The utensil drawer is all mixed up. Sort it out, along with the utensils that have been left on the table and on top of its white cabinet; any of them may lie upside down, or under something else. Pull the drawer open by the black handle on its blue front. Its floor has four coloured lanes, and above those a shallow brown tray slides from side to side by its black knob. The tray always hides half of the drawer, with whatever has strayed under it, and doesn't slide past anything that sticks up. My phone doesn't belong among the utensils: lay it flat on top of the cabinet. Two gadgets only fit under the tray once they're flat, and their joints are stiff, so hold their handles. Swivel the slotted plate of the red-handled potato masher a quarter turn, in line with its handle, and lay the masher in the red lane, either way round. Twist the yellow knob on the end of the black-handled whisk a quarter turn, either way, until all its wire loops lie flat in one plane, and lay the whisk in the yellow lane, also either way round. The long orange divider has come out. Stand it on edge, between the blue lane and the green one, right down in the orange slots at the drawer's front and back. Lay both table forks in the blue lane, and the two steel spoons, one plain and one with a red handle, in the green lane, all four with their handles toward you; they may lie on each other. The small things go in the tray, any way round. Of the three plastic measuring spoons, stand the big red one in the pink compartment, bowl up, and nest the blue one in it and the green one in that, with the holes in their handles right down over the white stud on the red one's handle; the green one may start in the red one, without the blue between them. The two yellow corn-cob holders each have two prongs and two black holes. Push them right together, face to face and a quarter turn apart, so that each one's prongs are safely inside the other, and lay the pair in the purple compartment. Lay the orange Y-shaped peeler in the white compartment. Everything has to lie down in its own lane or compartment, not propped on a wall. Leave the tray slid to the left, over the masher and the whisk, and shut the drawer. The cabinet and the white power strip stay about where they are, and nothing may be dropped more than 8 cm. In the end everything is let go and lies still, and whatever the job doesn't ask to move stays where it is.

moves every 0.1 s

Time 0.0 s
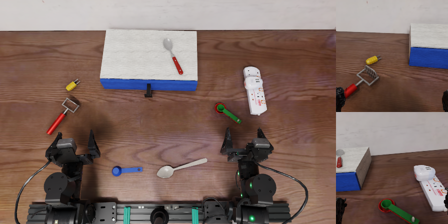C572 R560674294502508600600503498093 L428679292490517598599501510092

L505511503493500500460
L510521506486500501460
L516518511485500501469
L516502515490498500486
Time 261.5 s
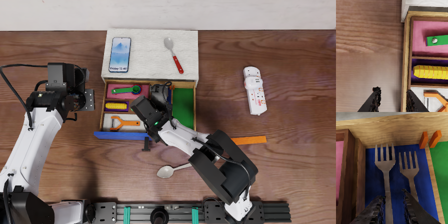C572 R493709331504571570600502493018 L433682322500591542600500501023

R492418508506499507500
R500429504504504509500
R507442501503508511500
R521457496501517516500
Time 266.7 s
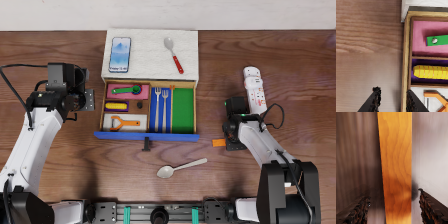C572 R563716293517599502507501400047 L433682322500591542600500501023

R501505495
R501502498
R501501499
hold
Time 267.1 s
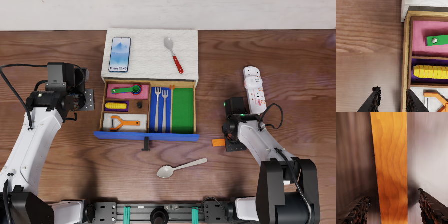C572 R563717292517599501507500400047 L433682322500591542600500501023

hold
hold
hold
R501499500500500500460 L521489504501504493505
R501499500501500500460 L543477507503508486500
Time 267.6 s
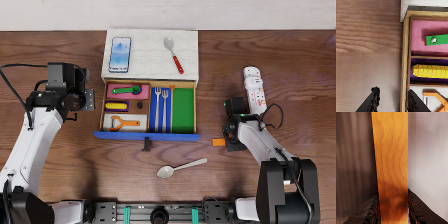C572 R563717293518598502507500400025 L434681323502591542600498500027

R500495502503499500475 L563467505501511480500
R499491504504499501476 L575466499498513476500
R499483510507499501476 L579467494495513473500
R499475516510499501490 L581469492493512472500
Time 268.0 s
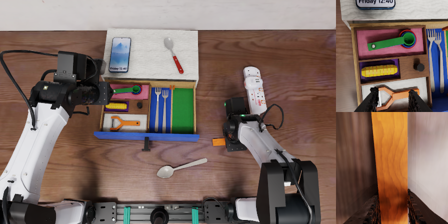C572 R563716293518598503507502400025 L456669323527587540596477486028

R493460519512497502490 L581470490492512472500
R488448519512494503490 L581470488491512472500
R475437518514488507490 L575476488490511475500
R461433514514481510490 L569483488489510477500
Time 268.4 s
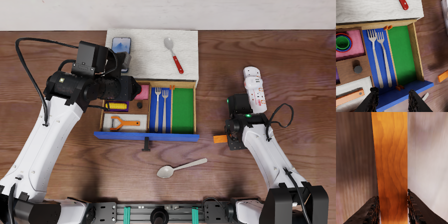C572 R562705294517598508509507401025 L477660321550580533586455477028

R445436512516473515490 L557493494491507483500
R435441514518469518490 L548498501495505486500
R428450516519465520490 L533500505498503490500
R425456516518463521490 L522501504499502494500
